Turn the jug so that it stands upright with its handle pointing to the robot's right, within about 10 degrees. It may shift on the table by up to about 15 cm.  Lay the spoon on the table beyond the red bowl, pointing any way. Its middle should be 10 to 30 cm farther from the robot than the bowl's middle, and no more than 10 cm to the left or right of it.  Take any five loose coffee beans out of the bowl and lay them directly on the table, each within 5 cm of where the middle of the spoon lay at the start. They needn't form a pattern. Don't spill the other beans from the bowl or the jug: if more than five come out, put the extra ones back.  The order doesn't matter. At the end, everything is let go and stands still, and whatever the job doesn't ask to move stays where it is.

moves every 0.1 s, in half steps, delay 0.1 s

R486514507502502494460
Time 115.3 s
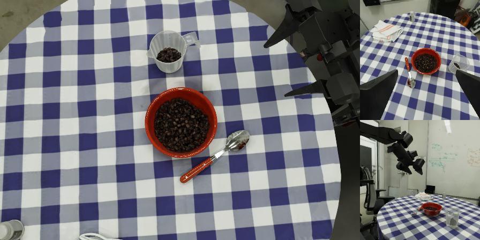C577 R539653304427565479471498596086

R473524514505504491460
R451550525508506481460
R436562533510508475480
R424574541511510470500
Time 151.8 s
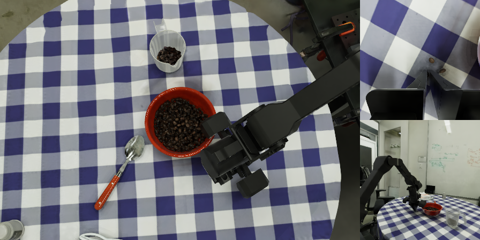C577 R524728275475596490451496587002

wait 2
R497498500498500499514
R499500502498500499514
R500474500500500500510
R502450501
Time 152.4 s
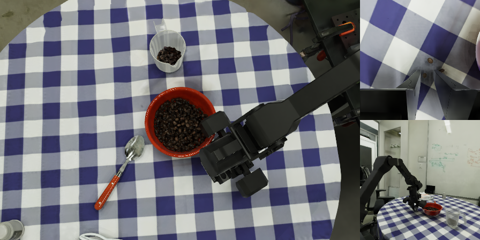C577 R524727276476596490451497587017

R496406505499484502500
R492380509500468503500
R452398533502454504500
R417430554502450504500
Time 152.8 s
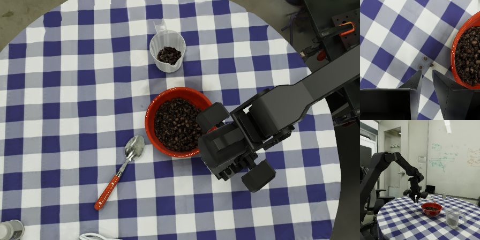C577 R522709277476596487439496579016

R399480570502452504500
R400512568502456504500
R429530545502468501500
R454530527500478500500
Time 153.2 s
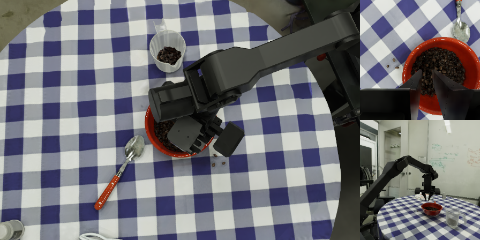C577 R503706289480596480418495556016

R481518510500490500500
R495506503
hold
hold
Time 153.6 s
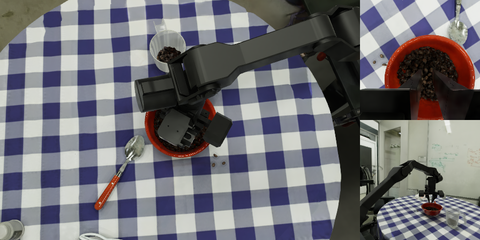C577 R500710291482596479414495550016

hold
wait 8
R494524492500500497500
R484544482500502497500
R486558483501502496500
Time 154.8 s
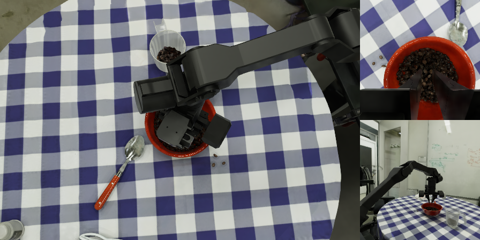C577 R499712290482596478414496551016

R490558487
R495542493
R497530500
R499514502500500500495
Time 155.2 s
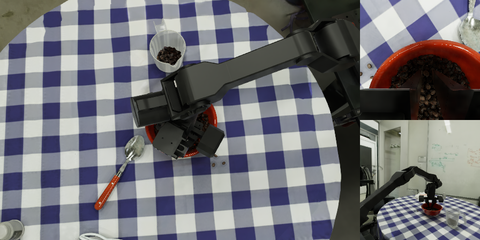C577 R497722288484596479414497551016

R500506503500500500495
R502504501501500498494
R500500500500500500495
R500498500500500500495
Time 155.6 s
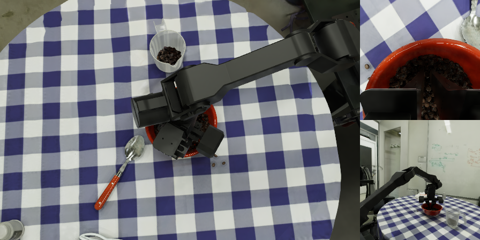C577 R497723288484596479414497551007

R499502502500500500495
R500500500500500500495
R499500502500500500495
R500502500500500500506
